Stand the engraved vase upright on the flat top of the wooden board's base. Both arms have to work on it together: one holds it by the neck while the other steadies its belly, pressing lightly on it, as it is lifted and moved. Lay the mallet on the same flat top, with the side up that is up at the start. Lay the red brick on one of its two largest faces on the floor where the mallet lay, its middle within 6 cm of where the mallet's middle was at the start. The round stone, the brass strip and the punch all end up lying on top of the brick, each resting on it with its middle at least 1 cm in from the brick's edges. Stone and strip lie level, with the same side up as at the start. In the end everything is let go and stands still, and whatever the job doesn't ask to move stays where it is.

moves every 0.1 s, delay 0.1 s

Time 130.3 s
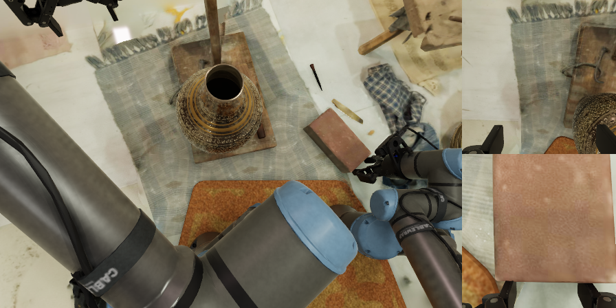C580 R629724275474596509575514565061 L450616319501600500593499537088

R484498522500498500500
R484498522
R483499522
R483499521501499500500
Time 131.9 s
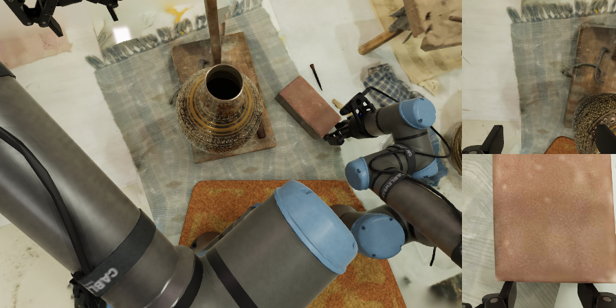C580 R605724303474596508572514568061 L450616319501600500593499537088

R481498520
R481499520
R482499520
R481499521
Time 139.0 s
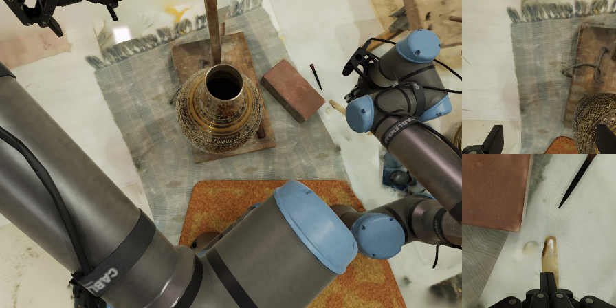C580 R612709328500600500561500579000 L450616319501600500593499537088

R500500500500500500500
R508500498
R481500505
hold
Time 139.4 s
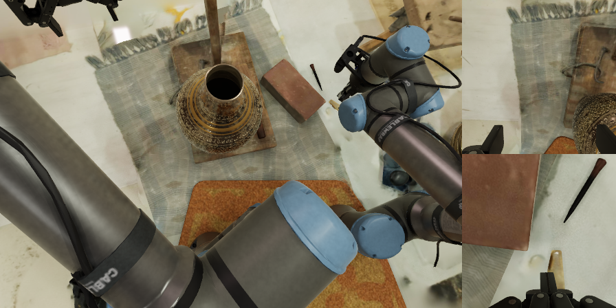C580 R609709329500600500562500579000 L450616319501600500593499537088

hold
hold
R504501498500499500539
R509503496500499500539
R519506493500498500540
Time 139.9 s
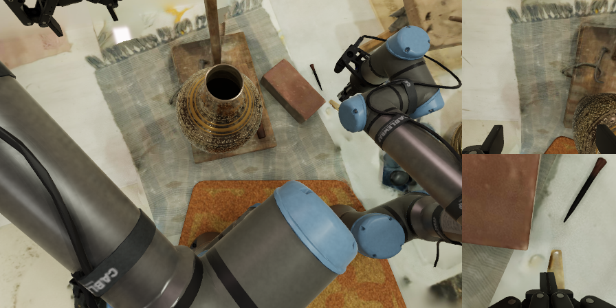C580 R610709329500600500561500579007 L450616319501600500593499537088

R526509491500497500528
R531510489500496500518
R531510488500496500505
R524507491500497500500
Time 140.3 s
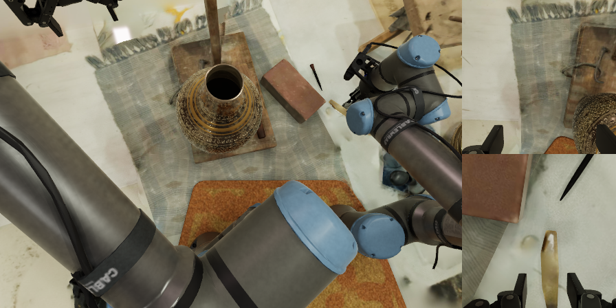C580 R619712325500600500558500581043 L450616319501600500593499537088

R518505494
R508502497
R504501498
hold
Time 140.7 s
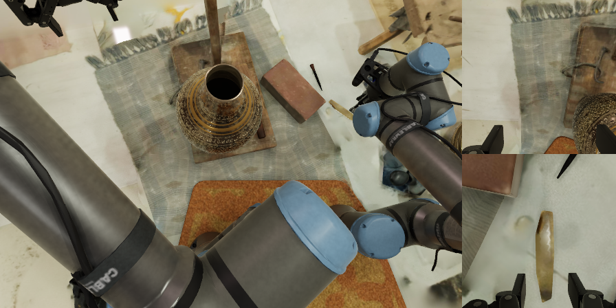C580 R625714323500600500556500583044 L450616319501600500593499537088

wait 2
R500509500500499500500
R500518500
R501534500
R501543500
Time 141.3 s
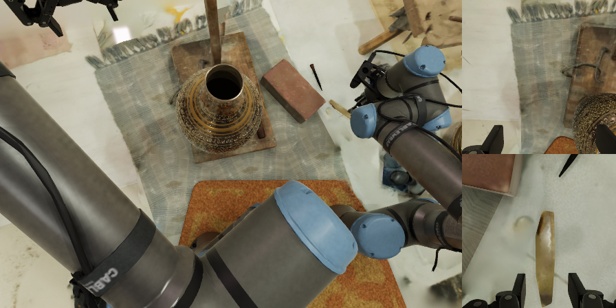C580 R625718323500600500556500583044 L450616319501600500593499537088

R501541499
R500531499
R500517500
R500510500
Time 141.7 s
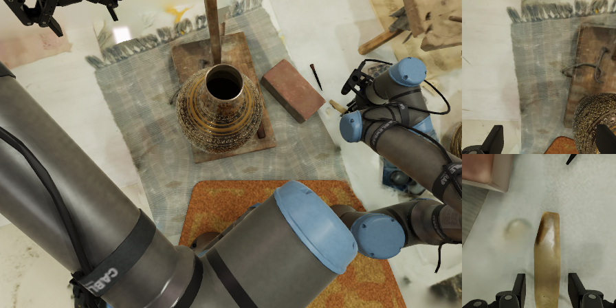C580 R625731323500600500556500583044 L450616319501600500593499537088

R500504500500499500460
R500503499500499500460
R500502499500499500460
R500501500500500500473
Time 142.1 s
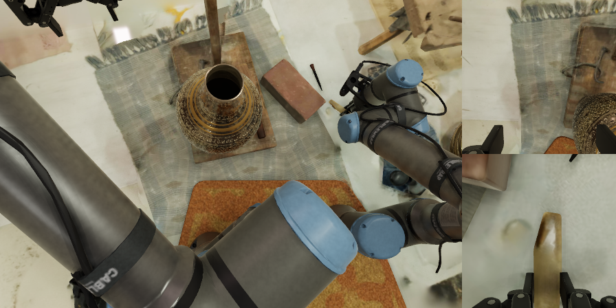C580 R625733323500600500555500584021 L450616319501600500593499537088

R500501500500500500486
R500501500499500500486
R500501500499500500486
hold
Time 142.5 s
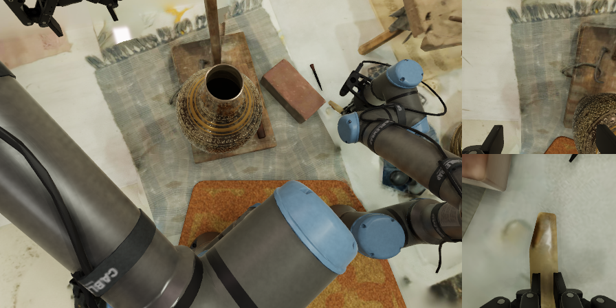C580 R625733323500600500555500584015 L450616319501600500593499537088

hold
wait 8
R501494499
R501486499
R500469500
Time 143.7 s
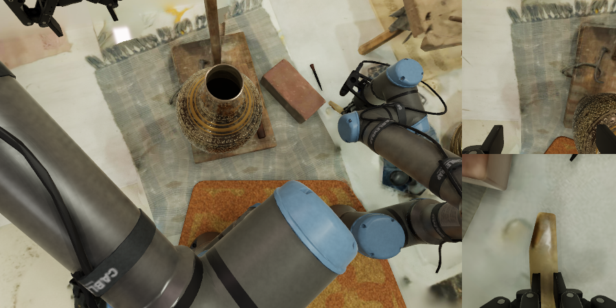C580 R625732323500600499555500584015 L450616319501600500593499537088

R499457501
R494453503
R489457504501501500490
R476467508501503500490
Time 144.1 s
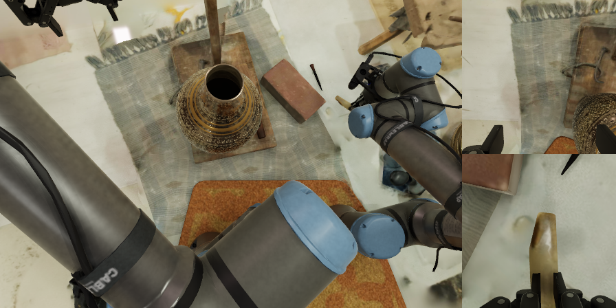C580 R624717323500600500555500584015 L450616319501600500593499537088

R466474510500504500490
R451486515500505500490
R443492517500506500490
R436498519500507500490
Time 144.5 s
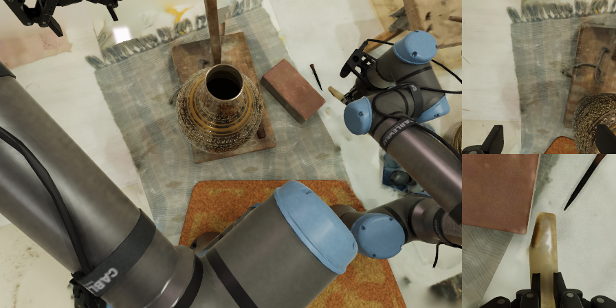C580 R611709327500600500559500580015 L450616319501600500593499537088

R434499520500507500490
R433501519500507500490
R433501520500507500490
R434500520500507500490
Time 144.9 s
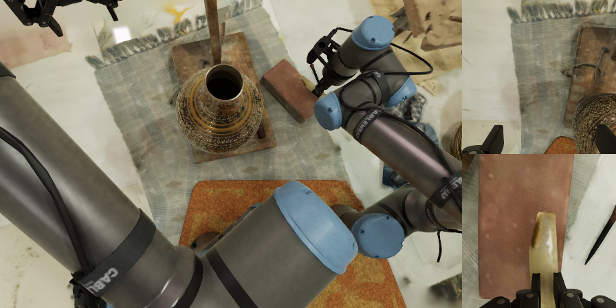C580 R587709334500600500566500575015 L450616319501600500593499537088

R435500520500507500490
R453511513499505500490
R470521508499503500490
R488524503
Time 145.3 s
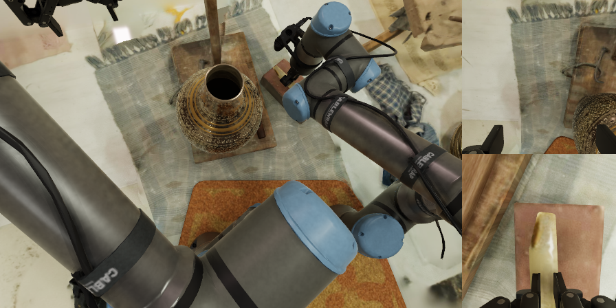C580 R566711340500600500572500569015 L450616319501600500593499537088

R494519502
R500512500
R500507500
R500503500500500500524
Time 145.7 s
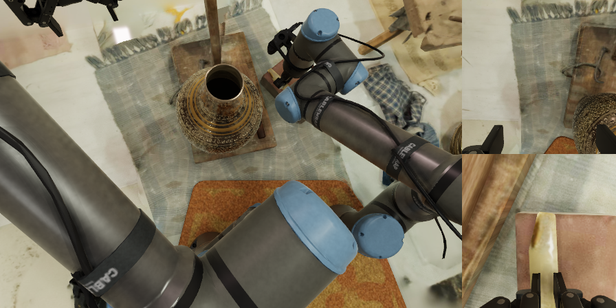C580 R564717341500600500572500569015 L450616319501600500593499537088

R500503500500500500524
R500502500500500500524
R500502500500500500514
hold
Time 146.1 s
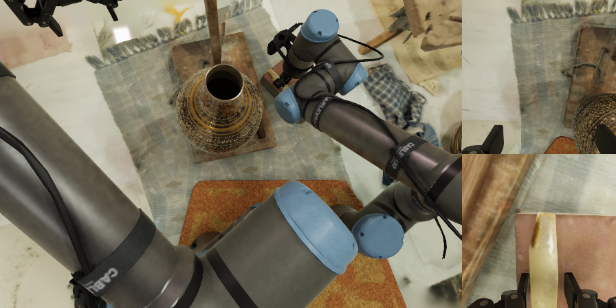C580 R564717341500600500572500569038 L450616319501600500593499537088

hold
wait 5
R500492500
R500485500
R502474501500504500500
